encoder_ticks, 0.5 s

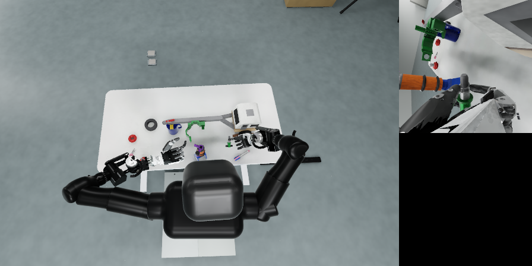R joints 113 -31 -65 95 52 8 -15, 370 -166 114, 16 88 -45, 30 -48 -83, 13, tips -17 123 197, -18 158 214, -29 117 165, -49 121 160, -70 124 156. L joints -63 77 7 -126 -84 -20 26, 293 98 322, 68 -58 45, -8 -67 -73, 37, tips 19 100 206, 21 168 209, 30 114 158, 51 119 153, 72 125 149. Camera 2 26 1207, 35 -1 -94, 0 -100 1
3329,1696,1303,3128,2644,2135,1877,13,-17,123,197,-18,158,214,-29,117,165,-49,121,160,-70,124,156,1326,2929,2126,611,1097,1820,2348,37,19,100,206,21,168,209,30,114,158,51,119,153,72,125,149

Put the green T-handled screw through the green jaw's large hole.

3370,1648,1342,3194,2656,2152,1945,0,-17,123,197,-18,158,214,-29,117,165,-49,121,160,-70,124,156,1306,2934,2102,606,957,1850,2430,35,19,100,206,21,168,209,30,114,157,51,119,153,72,125,149
